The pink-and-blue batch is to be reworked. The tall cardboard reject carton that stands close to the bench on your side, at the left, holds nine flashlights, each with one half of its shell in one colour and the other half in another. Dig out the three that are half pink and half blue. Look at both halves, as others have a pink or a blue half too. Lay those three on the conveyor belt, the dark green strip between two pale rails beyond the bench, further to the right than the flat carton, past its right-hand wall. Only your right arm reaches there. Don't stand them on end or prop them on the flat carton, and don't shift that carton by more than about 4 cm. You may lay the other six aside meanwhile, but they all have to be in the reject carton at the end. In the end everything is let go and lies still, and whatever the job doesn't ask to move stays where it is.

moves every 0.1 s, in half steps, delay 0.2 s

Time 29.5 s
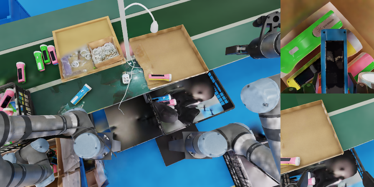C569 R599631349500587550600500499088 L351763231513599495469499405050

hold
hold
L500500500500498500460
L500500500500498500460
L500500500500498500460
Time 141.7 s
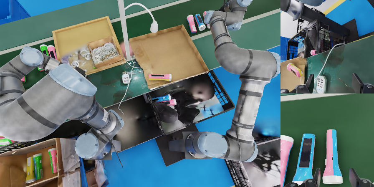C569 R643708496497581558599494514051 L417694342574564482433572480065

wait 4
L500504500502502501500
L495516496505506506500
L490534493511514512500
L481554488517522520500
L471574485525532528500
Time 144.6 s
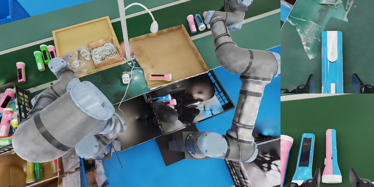C569 R644708496497581558599494514051 L390726338494599492422500563065

L500514500
L499518502
L502524501
L502524501
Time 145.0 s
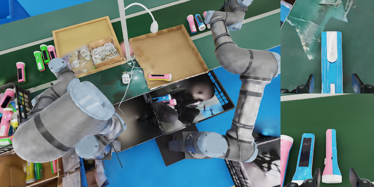C569 R644708496497581558599494514051 L390727338493600493422500563065

L502524501
L502522501
L502520501
L502518501
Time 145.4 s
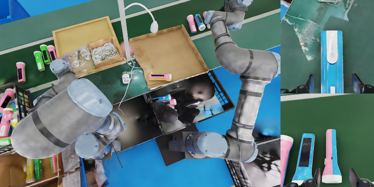C569 R644708496497581558599494514051 L390730338493600493422500563065

L502516501
L502514501
L502514501
L502512501
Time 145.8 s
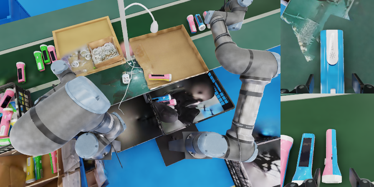C569 R644708496497581558599494514051 L390732338493600493422500563065

L502512501
L502510501
L502510501
L502510501
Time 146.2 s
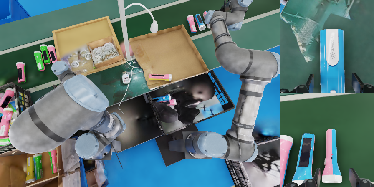C569 R644708496497581558599494514051 L390733338493600493422500563065

L502510501
L502510501
L502510501
L502510501
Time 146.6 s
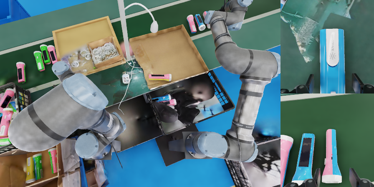C569 R644708496497581558599494514051 L390734338493600493422500563065

L502510501
L502510501
L502508501
L502506501
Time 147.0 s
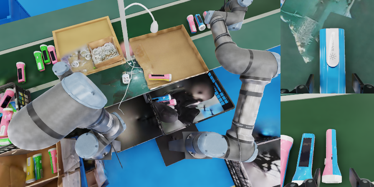C569 R644708496497581558599494514051 L390735338493600493422500563065

hold
hold
hold
hold
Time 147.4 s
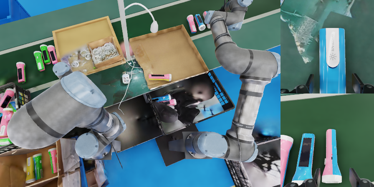C569 R644708496497581558599494514051 L390736338494600492422500563065

L502500501498502499460
L500500500498500499460
L500498500500500500460
hold
L498498499500500500460
